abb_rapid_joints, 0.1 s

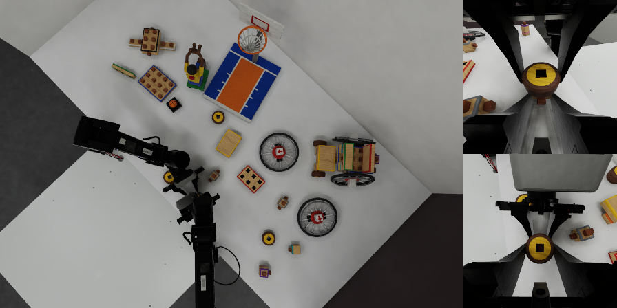R joints 48 50 33 -43 -13 -26, 118 -114 57, 11 52 -85, 98 -22 -1, 51. L joints -58 106 39 31 40 27, 122 -96 20, -22 -86 -46, -97 25 1, 31. Camera 244 -179 1233, 8 7 -99, 71 -70 0
T_ROB_R: MoveAbsJ [47.8,50.1,32.6,-42.6,-13.1,-26.4], vmax, fine, tool0;
T_ROB_R: g_MoveTo 51.0;
T_ROB_L: MoveAbsJ [-57.7,106.2,38.7,30.8,39.7,26.9], vmax, fine, tool0;
T_ROB_L: g_MoveTo 30.8;

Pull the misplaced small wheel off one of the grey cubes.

T_ROB_R: MoveAbsJ [47.4,50.1,32.5,-42.5,-11.5,-26.0], vmax, fine, tool0;
T_ROB_R: g_MoveTo 9.4;
T_ROB_L: MoveAbsJ [-58.2,107.7,37.6,24.9,36.5,27.2], vmax, fine, tool0;
T_ROB_L: g_MoveTo 0.0;
